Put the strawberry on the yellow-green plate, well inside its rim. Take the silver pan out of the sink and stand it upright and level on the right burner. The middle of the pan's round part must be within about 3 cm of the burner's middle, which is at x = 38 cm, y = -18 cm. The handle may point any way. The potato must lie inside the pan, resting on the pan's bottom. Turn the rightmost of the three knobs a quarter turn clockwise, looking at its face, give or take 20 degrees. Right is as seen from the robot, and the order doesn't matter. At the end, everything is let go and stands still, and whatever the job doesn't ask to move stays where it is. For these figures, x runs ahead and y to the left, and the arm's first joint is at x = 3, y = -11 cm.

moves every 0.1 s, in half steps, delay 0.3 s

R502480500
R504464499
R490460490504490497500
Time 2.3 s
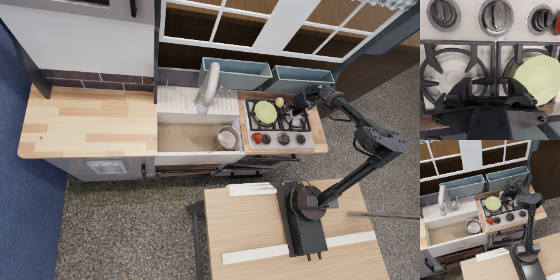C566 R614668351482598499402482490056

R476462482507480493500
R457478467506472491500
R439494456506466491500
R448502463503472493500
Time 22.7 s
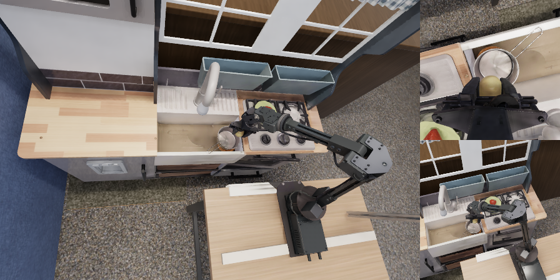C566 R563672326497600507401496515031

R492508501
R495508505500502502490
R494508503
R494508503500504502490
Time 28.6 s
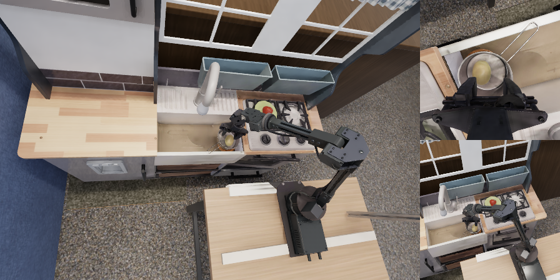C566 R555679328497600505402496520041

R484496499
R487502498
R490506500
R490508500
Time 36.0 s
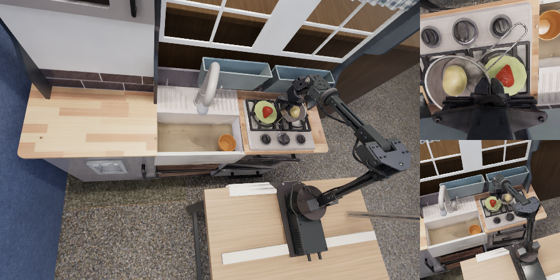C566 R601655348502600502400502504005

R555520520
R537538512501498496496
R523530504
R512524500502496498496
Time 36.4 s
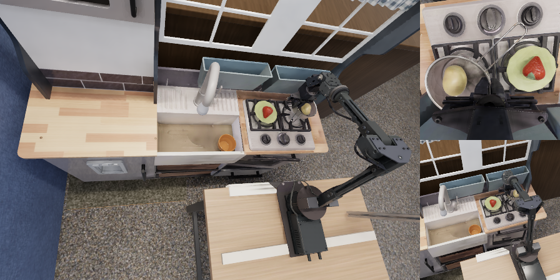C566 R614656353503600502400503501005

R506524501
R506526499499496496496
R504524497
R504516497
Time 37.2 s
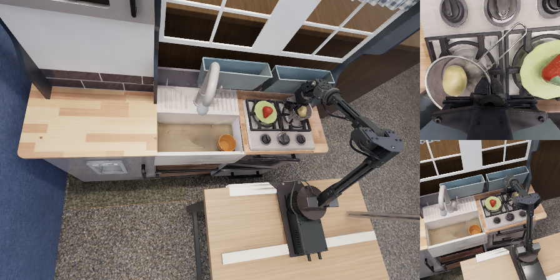C566 R617666356504600504400504499005

R502510500
R502504500
R504500499
R504496499
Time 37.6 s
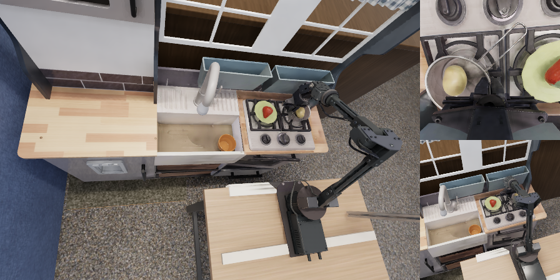C566 R617669356504600505400504499005

R504498499
R506498499
R504496499
R504496499
R504498499
R506498499
R504496499
R504496499
R504496499
R506498499
R504496499
R504496499500498498519
R504498499500496498519
R504498499500498498515
R506496499
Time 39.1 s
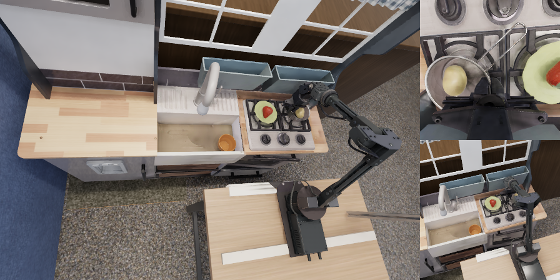C566 R617670356504600505400504499007

R504498499
R506498499
R504496499
R502478500
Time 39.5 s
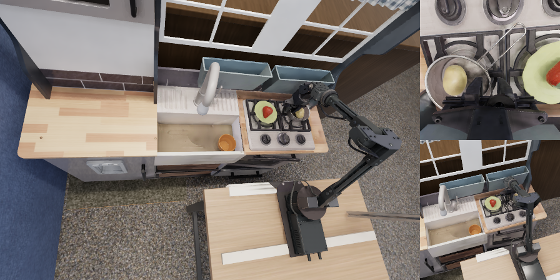C566 R617670356504600505400504499023

R500458500
R505436493
R506416491
R521440472506496501500
R540474452507496503500
R542492441503498504500
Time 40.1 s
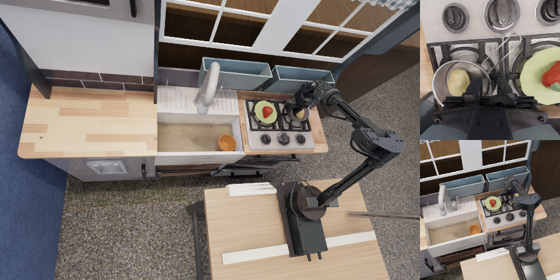C566 R617664353504600501400504499023

R552498440501502504500
R550496440503504506500
R548496440503504504500
R544502441503502504500
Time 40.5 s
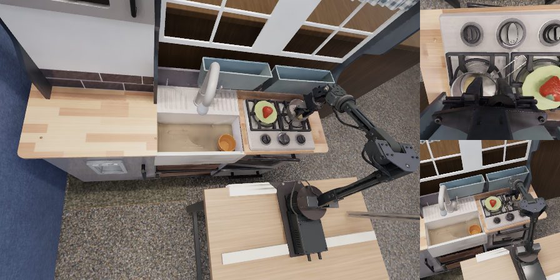C566 R622659345503600503400503492023

R542510441503500506500
R527508460
R517520481
R507534493
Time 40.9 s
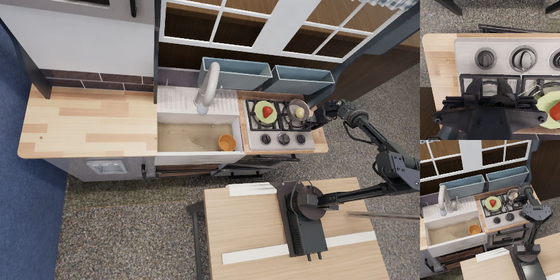C566 R630661333500600502400500490023

R504536491
R502534491
R499528496
R497522496
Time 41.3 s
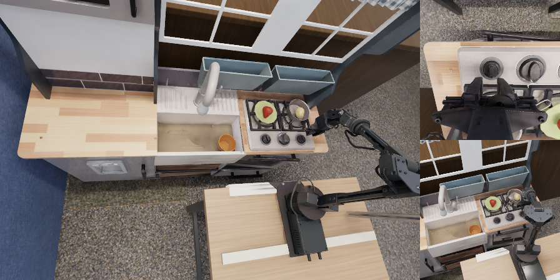C566 R633665330499600505400500491023

R497516496
R497514496500498500500
R495514497
R495516497
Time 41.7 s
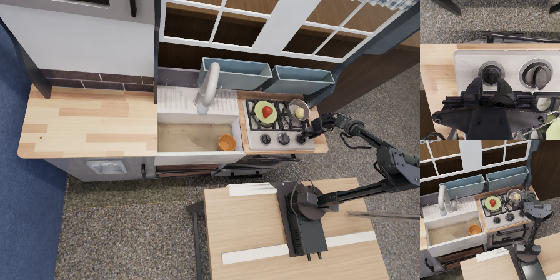C566 R634671330499600504400500491023

R495516497
R498510498
R499504496
hold
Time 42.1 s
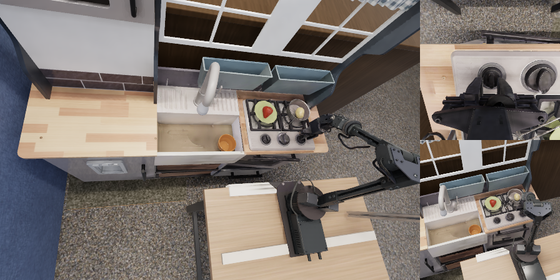C566 R634673330499600505400500491023

hold
hold
R500500498500500502477
R500500498500500500477
R500500498500500500489
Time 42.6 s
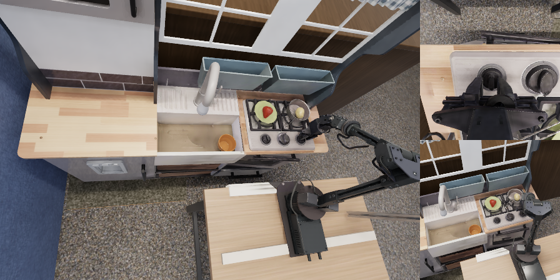C566 R634674330499600504400500491023

R502502498500498500494
R502502498498498498494
R500502498498498500494
R500500500500544500494
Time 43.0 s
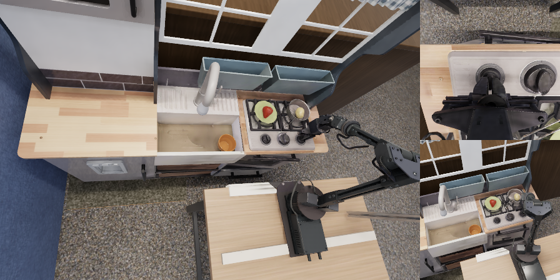C566 R633674330498600505400499491007

R502500498500588500494
R502500498498600498494
R502500498498606498494
R500500500500606500494
R500502500500604500494
R500502500498602500494
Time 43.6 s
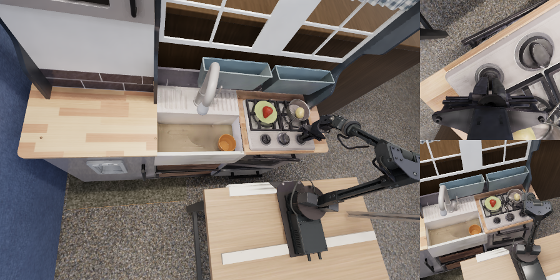C566 R636674332501600507421496561007

R498500500498598500494
R498502500498556500494
R498502498498512500494
hold
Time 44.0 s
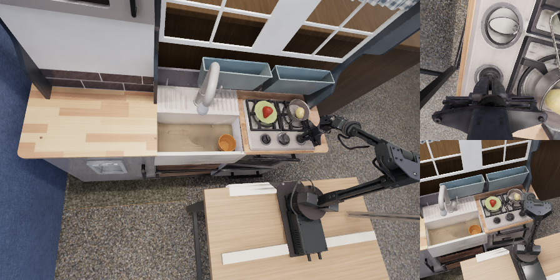C566 R639674332504600506487495599007

R498502498
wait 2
R498480500498500500529
R498458500498500500529
R511430502500498500521
R526406511506498499505
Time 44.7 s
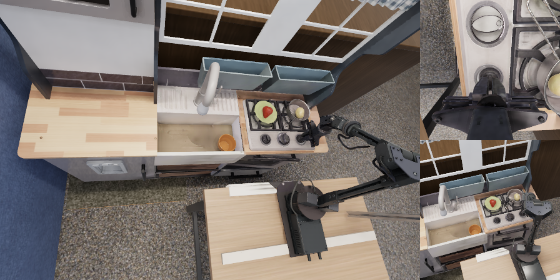C566 R639674331504600504493497600014

R554404515508500497500
R576416513508502497500
R573436509506504497500
R560452503504506497500
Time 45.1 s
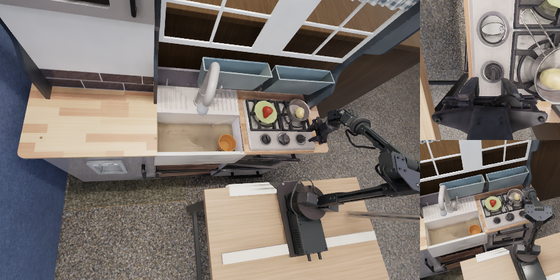C566 R640663331502600500491500600035

R533472502
R516486499
R506492499
R504492499
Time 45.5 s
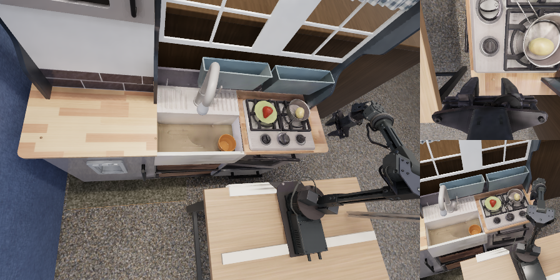C566 R652651333503600503493497600035

R506494497
R506494499
R506492499
R506492497
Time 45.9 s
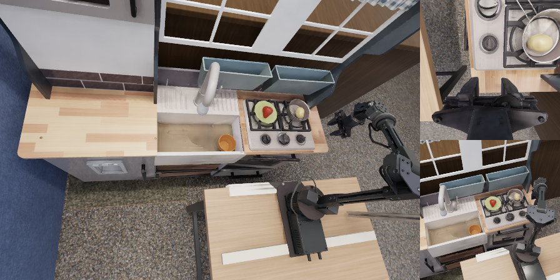C566 R652651333503600503493497600035

R506494499
R506492499
R504494497
R504492499
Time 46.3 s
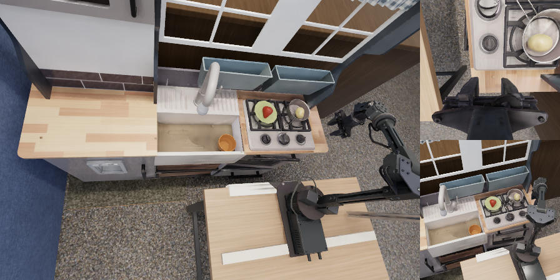C566 R652651333503600503493497600035

R506492499
R506494499
R506494499
R504492499
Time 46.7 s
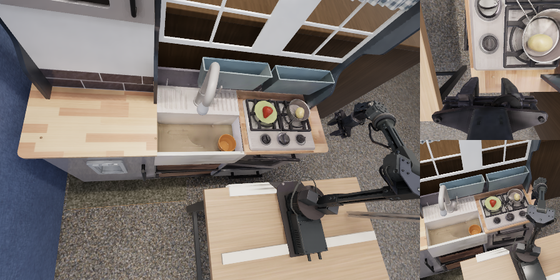C566 R652651333503600503493497600035

R506492499
R504492499
R504494499
R504492499
R506494499
R506492497
R506492499
done
